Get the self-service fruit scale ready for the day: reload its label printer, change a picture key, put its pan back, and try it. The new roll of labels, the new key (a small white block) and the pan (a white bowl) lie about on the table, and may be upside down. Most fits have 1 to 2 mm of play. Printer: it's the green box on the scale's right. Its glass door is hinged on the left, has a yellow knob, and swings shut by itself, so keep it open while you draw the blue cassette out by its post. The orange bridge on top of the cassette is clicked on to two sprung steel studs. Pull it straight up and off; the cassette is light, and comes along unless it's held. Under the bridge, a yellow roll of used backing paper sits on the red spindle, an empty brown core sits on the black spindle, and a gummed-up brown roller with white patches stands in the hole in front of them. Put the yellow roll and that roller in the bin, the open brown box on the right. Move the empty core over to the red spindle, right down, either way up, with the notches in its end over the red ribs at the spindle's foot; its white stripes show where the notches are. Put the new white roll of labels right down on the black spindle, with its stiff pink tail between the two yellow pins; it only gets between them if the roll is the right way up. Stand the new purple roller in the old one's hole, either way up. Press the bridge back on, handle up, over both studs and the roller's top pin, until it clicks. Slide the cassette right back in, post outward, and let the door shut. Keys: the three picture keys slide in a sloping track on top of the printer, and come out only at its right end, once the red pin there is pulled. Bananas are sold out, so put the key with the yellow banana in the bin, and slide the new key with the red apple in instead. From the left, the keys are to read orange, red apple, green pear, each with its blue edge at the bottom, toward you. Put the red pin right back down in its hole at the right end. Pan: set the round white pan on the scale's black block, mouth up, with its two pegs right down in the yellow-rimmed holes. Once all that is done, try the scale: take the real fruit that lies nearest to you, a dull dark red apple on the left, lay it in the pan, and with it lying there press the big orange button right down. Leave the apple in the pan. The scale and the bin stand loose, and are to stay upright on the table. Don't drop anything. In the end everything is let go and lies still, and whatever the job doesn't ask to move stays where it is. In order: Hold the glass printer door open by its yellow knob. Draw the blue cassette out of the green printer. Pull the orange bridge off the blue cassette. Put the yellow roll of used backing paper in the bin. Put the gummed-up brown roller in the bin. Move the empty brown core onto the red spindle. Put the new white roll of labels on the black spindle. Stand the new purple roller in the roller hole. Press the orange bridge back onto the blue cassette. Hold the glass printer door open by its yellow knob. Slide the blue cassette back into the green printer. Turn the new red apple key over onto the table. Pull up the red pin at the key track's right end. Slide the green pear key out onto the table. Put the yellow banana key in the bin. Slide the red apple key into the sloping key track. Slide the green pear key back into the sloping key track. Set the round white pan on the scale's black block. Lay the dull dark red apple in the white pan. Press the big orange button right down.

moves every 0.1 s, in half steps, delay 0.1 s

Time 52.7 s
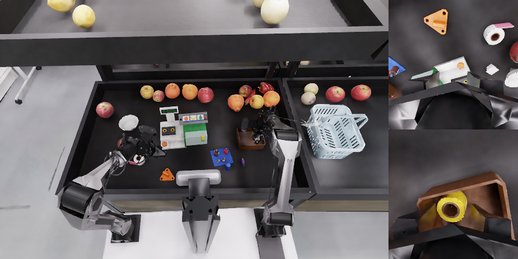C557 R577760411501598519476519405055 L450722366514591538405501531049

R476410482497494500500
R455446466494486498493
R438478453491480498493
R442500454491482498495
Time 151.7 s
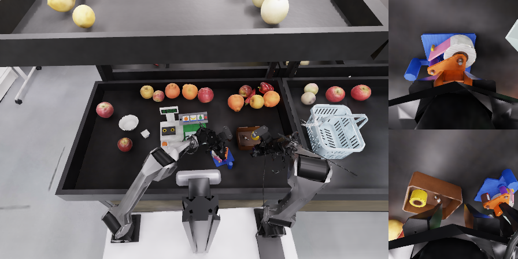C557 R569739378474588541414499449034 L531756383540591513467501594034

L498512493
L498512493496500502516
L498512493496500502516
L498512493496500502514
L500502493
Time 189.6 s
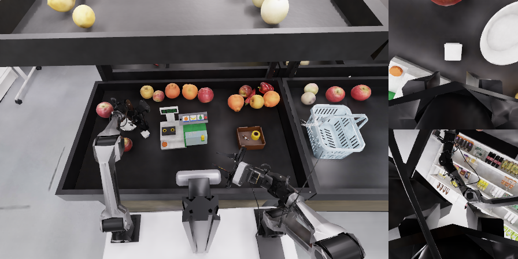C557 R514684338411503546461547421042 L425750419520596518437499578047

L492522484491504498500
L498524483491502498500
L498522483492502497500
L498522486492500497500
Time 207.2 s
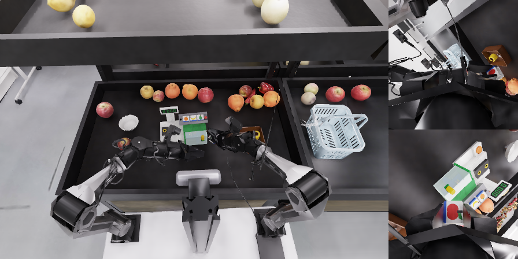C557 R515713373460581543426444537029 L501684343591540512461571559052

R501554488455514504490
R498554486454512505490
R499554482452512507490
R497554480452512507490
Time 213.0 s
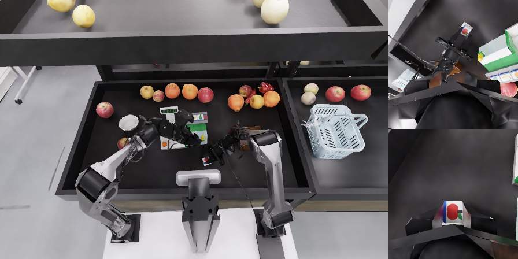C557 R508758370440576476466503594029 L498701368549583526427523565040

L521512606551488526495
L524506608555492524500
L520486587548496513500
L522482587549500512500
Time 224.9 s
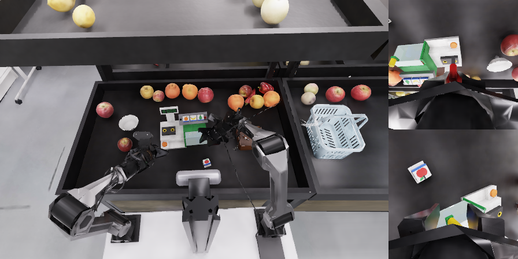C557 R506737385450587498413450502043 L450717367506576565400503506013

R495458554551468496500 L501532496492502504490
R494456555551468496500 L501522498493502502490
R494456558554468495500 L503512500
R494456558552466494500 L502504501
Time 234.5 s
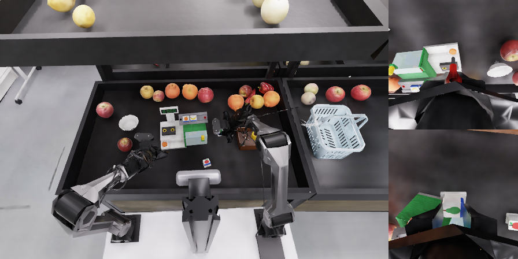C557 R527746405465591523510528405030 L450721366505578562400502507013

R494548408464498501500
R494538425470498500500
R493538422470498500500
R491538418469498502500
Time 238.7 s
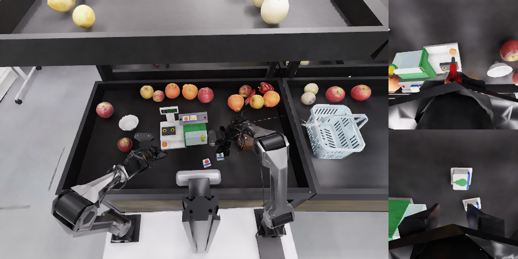C557 R520747386466594501511505401043 L450721366505578562400502506013

R436394572532502504500
R431400578535504506500
R426402585540504507500
R428418586540504507500
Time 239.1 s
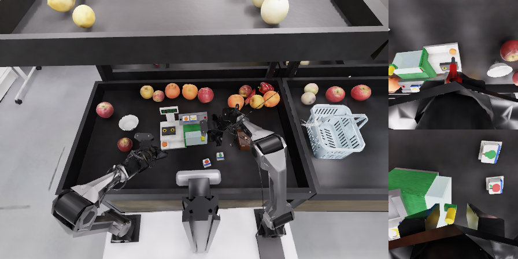C557 R509734396464592515512520403043 L450721366505578562400502506013

R433436582538504506500
R442454577534504505500
R459462564528504506500
R463464562528504509500
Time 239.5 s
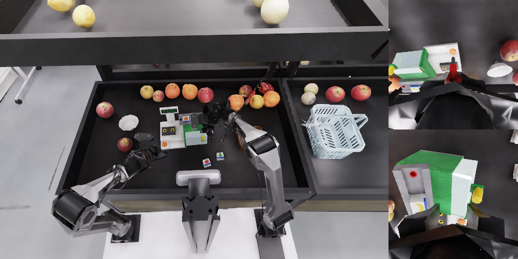C557 R500730403465591523514530405043 L450721366505578562400502506013

R464464561530504510500
R463464562530506510500
R466462559530506510500
R468460553528504509500
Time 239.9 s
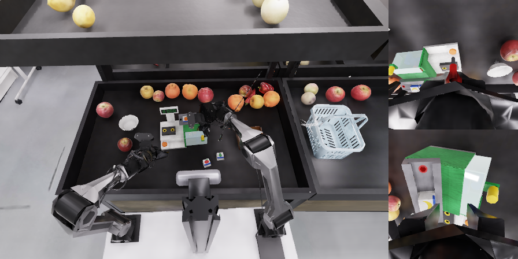C557 R497732407465589528513535407043 L450721366505578562400502506013

R472458551527504510500
R474454551527504510500
R474454551527504510500
R474452551527504510500
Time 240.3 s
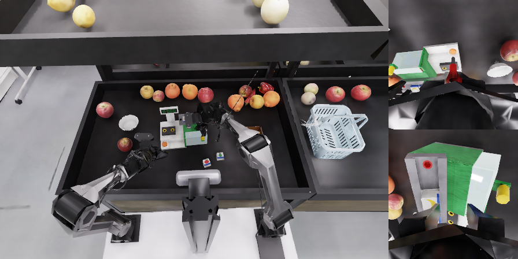C557 R494733410464588531513538408043 L450721366505578562400502506013

R477452548526504509500
R480450543524504511500
R484448541523504510500
R486448539522504511500
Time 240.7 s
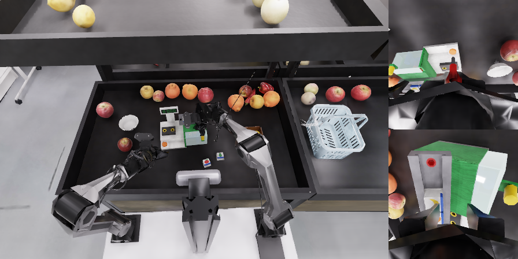C557 R493734411465588533513539409043 L450721366505578562400502506013

R487448538522504511500
R488448536522504511500
R486448535522504511500
R487452530518504509500
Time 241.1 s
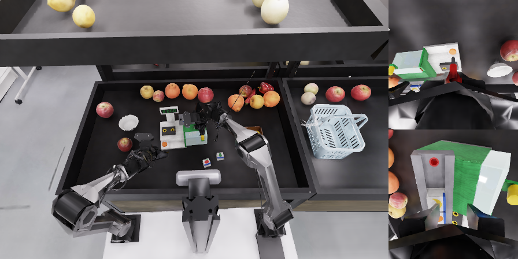C557 R492733413464586536512542410043 L450721366505578562400502506013

R490460523515502506500
R496470515509502504500
R498480509506500502500
R499490504
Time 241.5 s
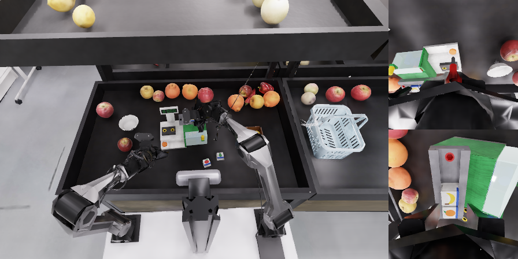C557 R491728415462583541510547413043 L450721366505578562400502506013

hold
hold
hold
R500512507
R499522512
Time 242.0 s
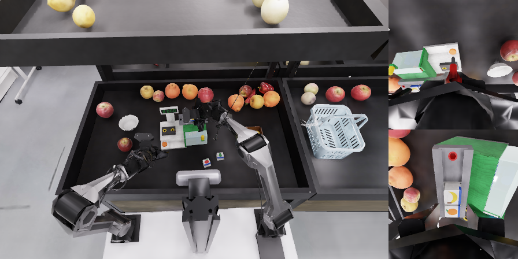C557 R491728416462583541510548413043 L450721366505578562400502506013

R498528513
R498530509
R500534507
R500532510
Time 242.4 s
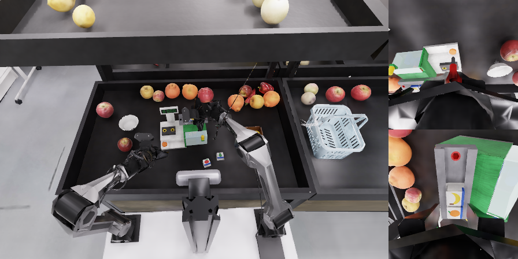C557 R491729417461582542510549413043 L450721366505578562400502506013

R500530510
R502532511
R502532511
R503528510
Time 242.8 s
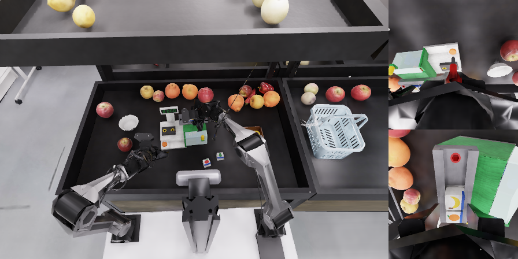C557 R490732419461582542510549413043 L450721366505578562400502506013

R504522508
R505518504
R505516504
R503516502
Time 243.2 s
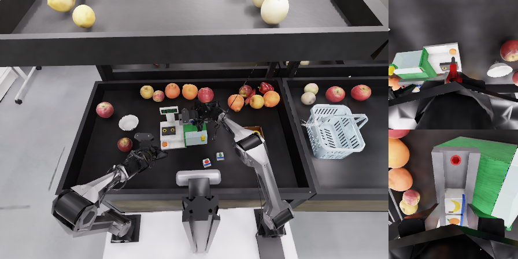C557 R490733419461582542510549414043 L450721366505578562400502506013

R504516501
R504514501
R503508500
R501506498
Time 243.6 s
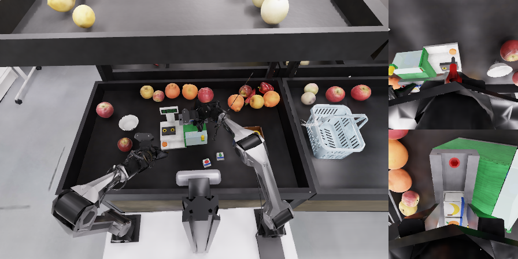C557 R490734420461582541510548413043 L450721366505578562400502506013

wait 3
R501502498500500500495
R501502498500500500495
R500500500500500500492
R500498500500500500492
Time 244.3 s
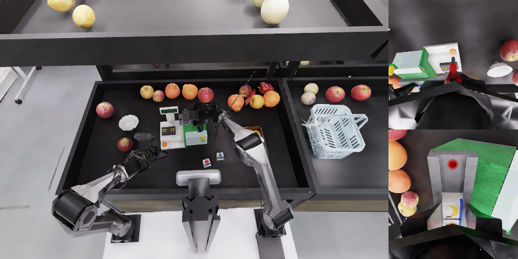C557 R491735420461583541510548413036 L450721366505578562400502506013

R500498500500502500492
R500498500500500500492
R498498499500500500492
R500500497500500500492
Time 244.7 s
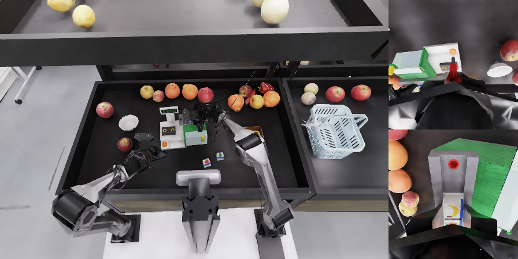C557 R490735420461582542510549413030 L450721366505578562400502506013

R501500498500500500495
R500500500500500500506
hold
R498500499
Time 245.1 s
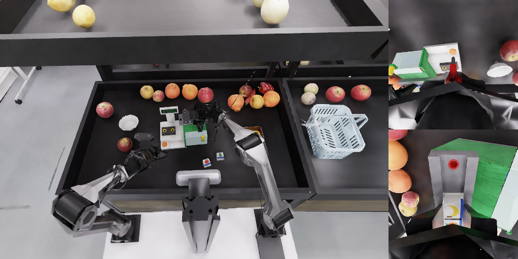C557 R490735420461582542510549413030 L450721366505578562400502506013

R498500499
hold
R522500501
R545500504
R562500507
R571502508
R570502507
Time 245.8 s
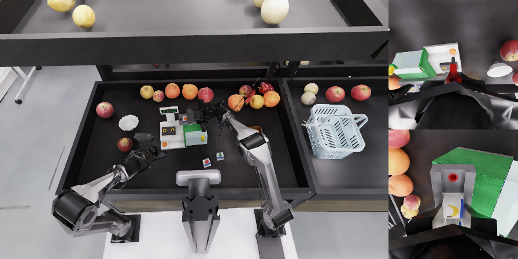C557 R498735421461582542509549413030 L450721366505578562400502506013

R570500507500500497500
R570500507
R570500507
R572500507
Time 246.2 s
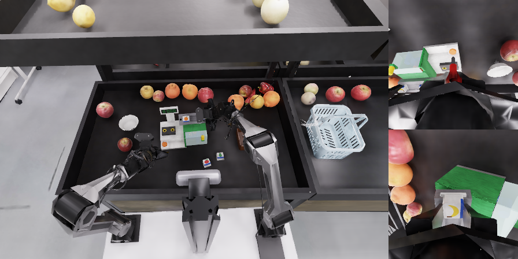C557 R509735422462582542509549413030 L450721366505578562400502506013

R575502506
R582502507
R586502505497500500500
R558496503
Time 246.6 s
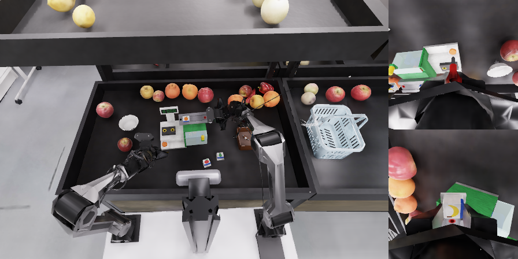C557 R523736423463582542509549413030 L450721366505578562400502506013

R554502485490512497500
R557514468481524496500
R565524456475534494500
R574528455473538492500
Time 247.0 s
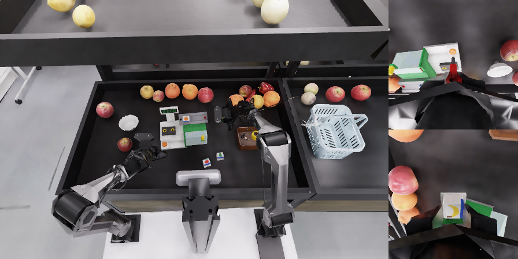C557 R532737421469586541501544410030 L450721366505578562400502506013

R578530456473540492500
R578530456473540492500
R578532453472540491500
R579532452472540491500
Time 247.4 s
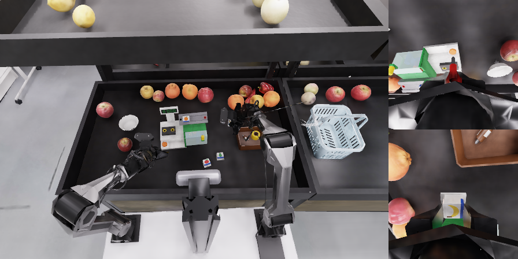C557 R544740415482591536482533407030 L450721366505578562400502506013

R576532452473538490500
R568530456474534491500
R557526460479528492500
R538520469482516494500
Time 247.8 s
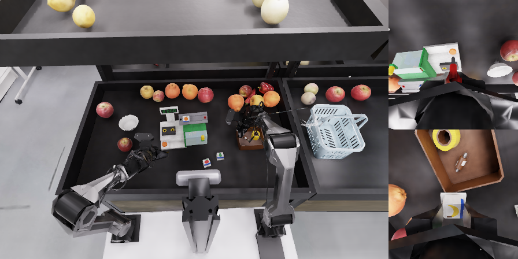C557 R553743410491595530465525410030 L450721366505578562400502506013

R533518472485512494500
R530520473485512494500
R530520473485512494500
R529520472485510494500
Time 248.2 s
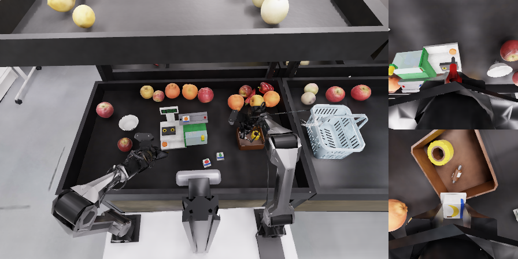C557 R558744408495596527458523412030 L450721366505578562400502506013

R528518473485508494500
R528518473485508494500
R528518473485508494500
R525520474484508495500
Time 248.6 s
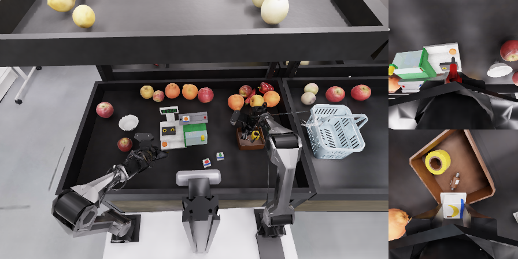C557 R561744407498597524453520414030 L450721366505578562400502506013

R521518476486506495500
R516516479488502496500
R512516481488500496500
R512516481488500496500
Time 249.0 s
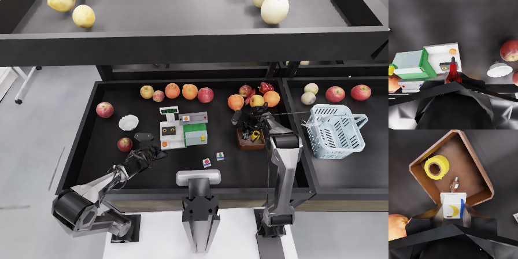C557 R562745406499597523451519415030 L450721366505578562400502506013

R512516481488500496500
R510516483491500496500
R508514486492500497500
R506512489494498498500
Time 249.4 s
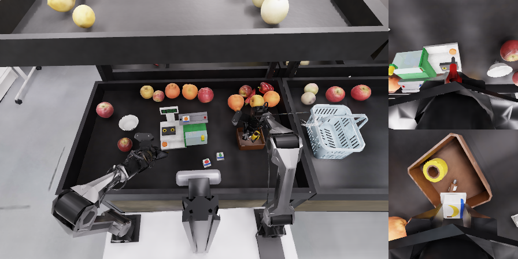C557 R563745405500598521451518415030 L450721366505578562400502506013

R504512491494500498500
R502510494
R501506496
hold
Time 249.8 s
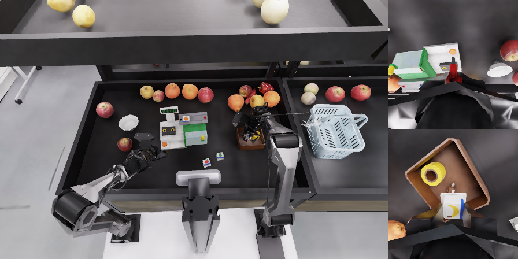C557 R563746404500598519451516414030 L450721366505578562400502506013

hold
hold
R498520499
R498542499
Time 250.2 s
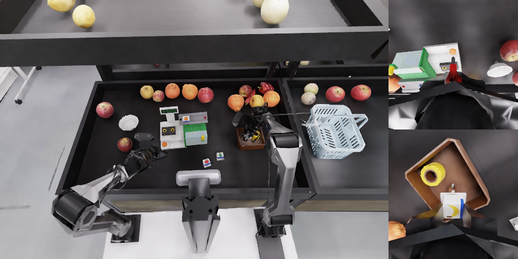C557 R563747403500598518451516414030 L450721366505578562400502506013

R499554502
R498552506
R498540509
R498524509
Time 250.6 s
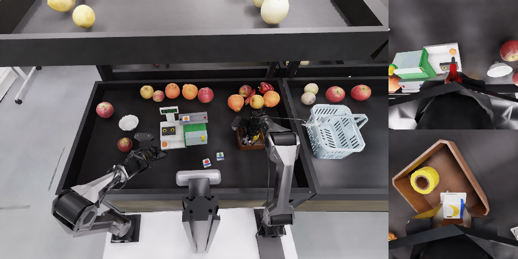C557 R563755402501599517451515414030 L450721366505578562400502506013

R498518509
R498518506
R498518506
R498518506
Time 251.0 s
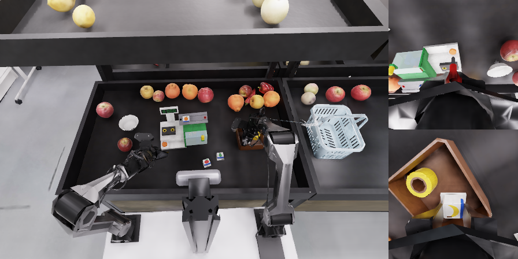C557 R563759402501599517451515414030 L450721366505578562400502506013

R498518506
R498518506
R498514506
R498508506
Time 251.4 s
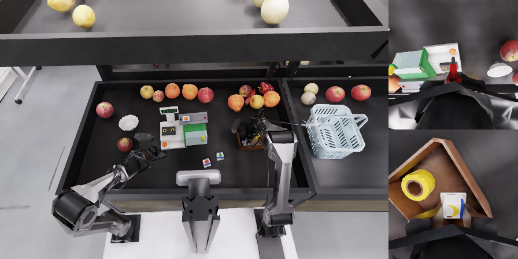C557 R563761403501598517451516414030 L450721366505578562400502506013

R499506504
R498506503
R498508503
R499506502
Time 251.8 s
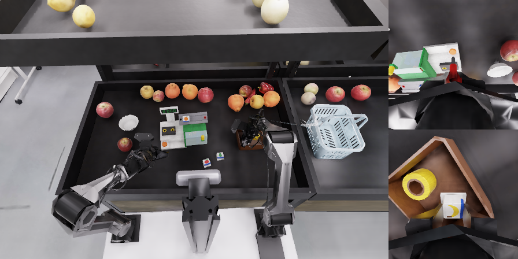C557 R563761403501598518451516415030 L450721366505578562400502506013

R500506500
R498506499
R500506497
R500504497
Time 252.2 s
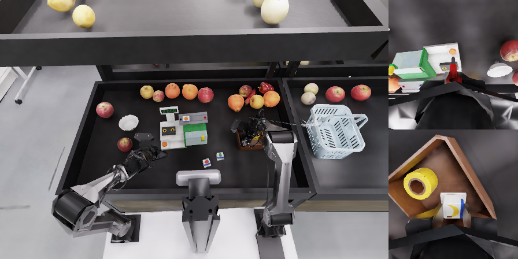C557 R563761404501598519451517415030 L450721366505578562400502506013

R500504497
R500504497499498502514
R500504497499498502513
R498500499500498500508
R500488507
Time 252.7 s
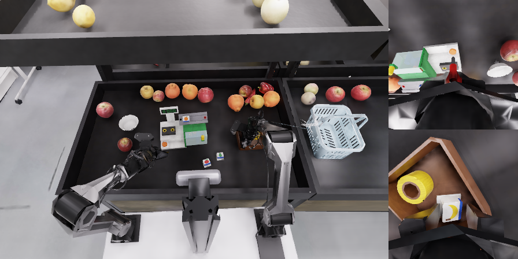C557 R564763402501599517452515414042 L450721366505578562400502506013

R500486507
R500488507
R498454506
R499422504
R485408494500494500500
R470410483496488499500
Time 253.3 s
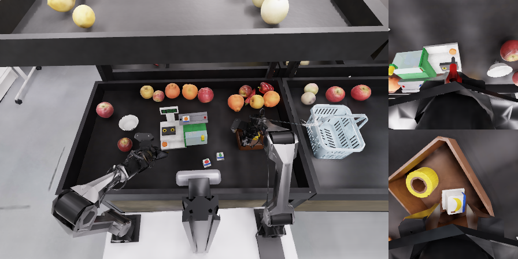C557 R563755403501598519452517414042 L450721366505578562400502506013

R447444468492478497500
R428474459491470496500
R428492456491468496500
R428502449488466496500
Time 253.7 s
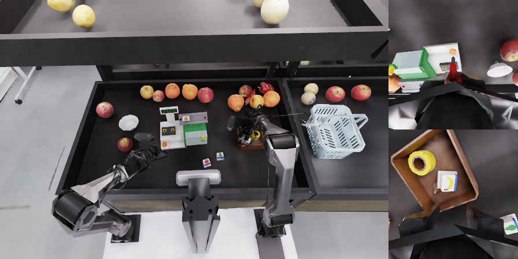C557 R553748399499599517465515408042 L450721366505578562400502506013

R430504447488466496500
R434502448489468494500
R432502447489468494500
R429502444488468493500
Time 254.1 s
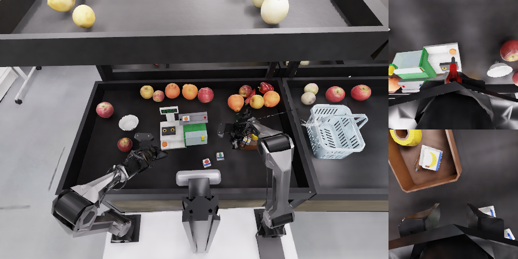C557 R541748393498599513483513402042 L450721366505578562400502506013

R434504445488468493500
R434504445488468493500
R434504445488466493500
R437504448488468493500
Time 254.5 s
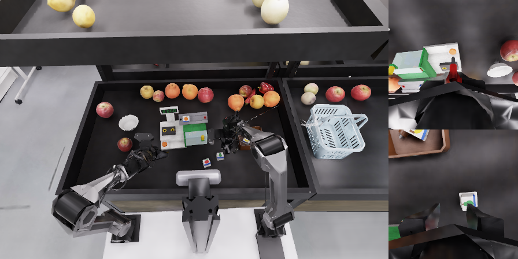C557 R529748385498600509501509400042 L450721366505578562400502506013

R437502448488468493500
R434504448486468492500
R437508448486468492500
R441516448486470492500
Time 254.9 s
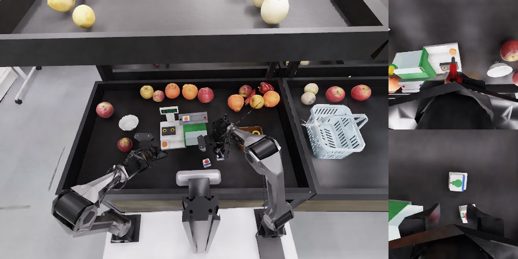C557 R517747379499600506520506402042 L450721366505578562400502506013

R449522452486474492500
R460522457486478492500
R468522463488482493500
R483516472490488493500
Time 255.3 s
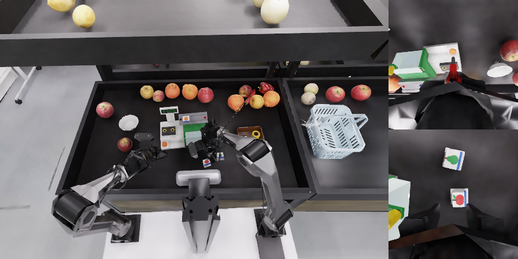C557 R508749373499600503533503406042 L450721366505578562400502506013

R496522479492494494500
R505526484492498494500
R508530486492498494500
R507530488494498495500
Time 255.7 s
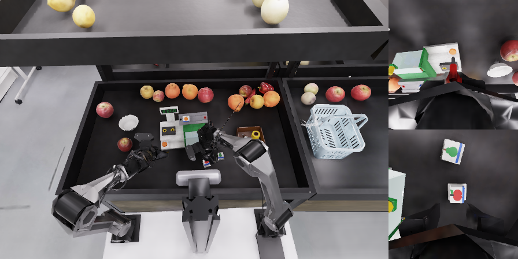C557 R507751372500600501535501406042 L450721366505578562400502506013

R506530489494498495500
R507532488494498495500
R508532486494498495500
R508526486494500495500
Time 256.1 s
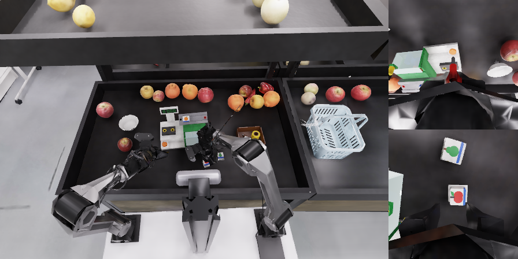C557 R507754372500600502536501407042 L450721366505578562400502506013

R508520486494500495500
R508514486494500495500
R508514486494500495500
R508514486494500495500
R508514486494500495500
